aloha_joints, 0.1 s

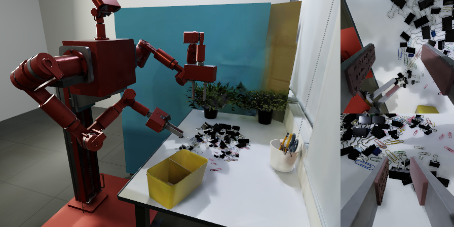R joints 116 -113 -147 -87 -33 79 46, 366 51 66, 83 18 -52, 21 -98 0, 25. L joints -149 -94 134 -97 -53 134 -150, 415 220 210, 0 -1 -100, 98 -21 0, 54. Camera 667 -928 544, -32 88 -34, 94 34 0
[-2.604, -1.635, 2.337, -1.689, -0.925, 2.336, -2.611, 0.58, 2.016, -1.977, -2.574, -1.516, -0.577, 1.377, 0.797, 0.26]

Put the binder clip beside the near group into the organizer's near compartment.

[-2.604, -1.635, 2.337, -1.689, -0.925, 2.336, -2.611, 0.57, 2.048, -1.945, -2.407, -1.697, -0.442, 1.539, 0.577, 0.23]
